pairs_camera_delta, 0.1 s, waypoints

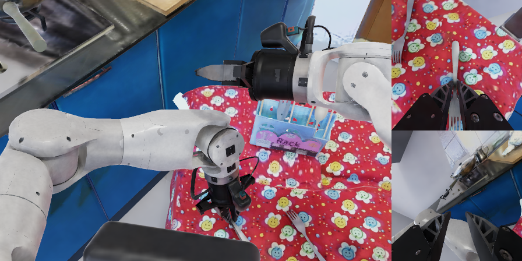R 15 -92 624, -90 -11 42, 43 -6 90, 32. L 84 210 874, 17 79 59, -85 42 -32, 8. Camera 849, 0 -61 -79

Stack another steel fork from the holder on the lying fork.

R: position x=+0 y=+0 z=+0 rotation rx=+0.0 ry=+0.0 rz=+0.0 grip=-1 | L: position x=+0 y=+3 z=+1 rotation rx=+0.5 ry=+0.1 rz=+0.3 grip=-7
